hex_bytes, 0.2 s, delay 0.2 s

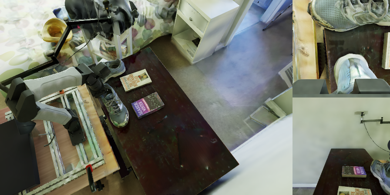R -240 840 419, -6 96 26, 90 -6 43, 9. Camera 932, 0 90 44, 100 0 0

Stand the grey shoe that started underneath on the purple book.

8027FA80C800800800FFF
